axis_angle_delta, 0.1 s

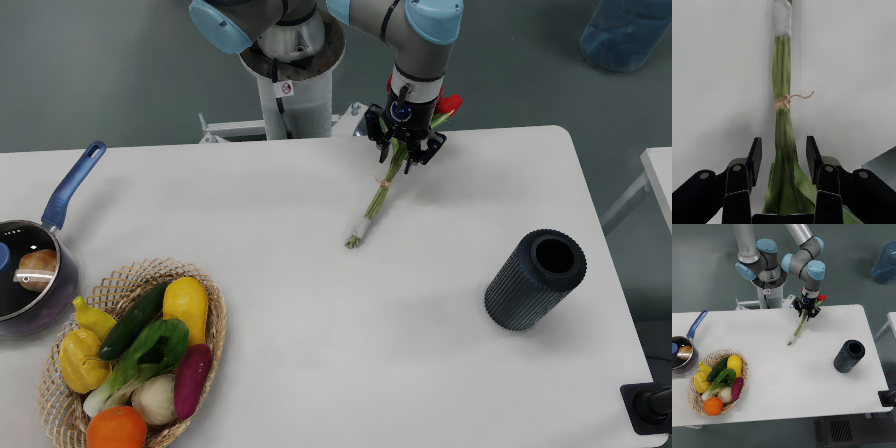R 257 341 74, 14 -1 -99, -12 -99 0, 46. Camera 796 459 858, -43 -19 -88, -41 91 1

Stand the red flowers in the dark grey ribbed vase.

position: 0.4 -0.1 -2.4; gripper: 4.6
